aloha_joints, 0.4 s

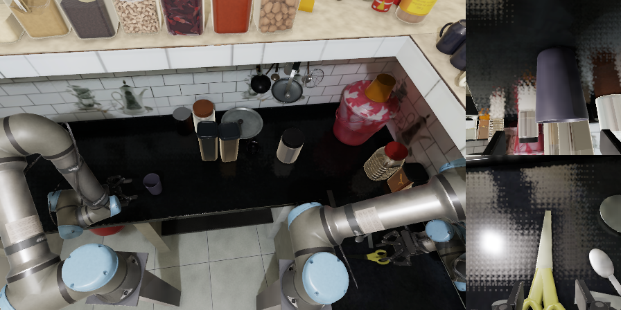R joints 6 -38 102 -119 -91 -179, 170 -721 61, -8 60 -79, 99 10 -2, 54. L joints 118 -27 133 -200 -152 -93, 387 396 129, 45 -75 -48, 87 49 4, 87. Camera -103 -50 1199, 55 0 -84, 4 -100 3
[2.055, -0.472, 2.315, -3.489, -2.659, -1.621, 1.00, 0.108, -0.656, 1.781, -2.068, -1.597, -3.129, 0.62]

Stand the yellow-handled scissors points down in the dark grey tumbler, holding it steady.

[2.046, -0.461, 2.307, -3.492, -2.657, -1.641, 1.00, 0.096, -0.659, 1.787, -2.089, -1.591, -3.134, 0.62]
